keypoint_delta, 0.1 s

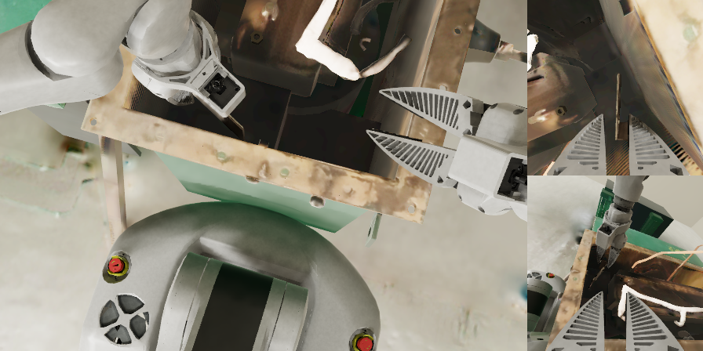R 134 703 175, -61 64 46, 28 -37 89, 35. L -89 889 268, 6 99 8, -66 10 -74, 38. Camera 1119, 0 99 16, 100 0 0

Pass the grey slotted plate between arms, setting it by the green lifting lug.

R503495503495499496496494503 L504507500491498491498502497
